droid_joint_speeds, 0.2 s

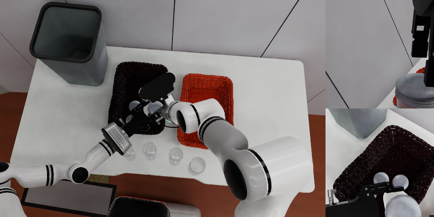R joints 134 70 -33 94 -1 17 -17, 397 -5 271, 33 29 -90, 67 -74 0, 61. L joints -26 -87 -18 -96 73 38 76, 424 22 191, 77 -61 -20, -64 -67 -39, 51. Camera 111 -47 1110, 33 4 -94, 11 -99 0

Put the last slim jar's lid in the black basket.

[0.03, 0.02, -0.01, -0.04, 0.01, 0.03, 0.01, 0.00, -0.01, 0.00, 0.03, 0.01, 0.03, 0.04, 0.08, 0.46]
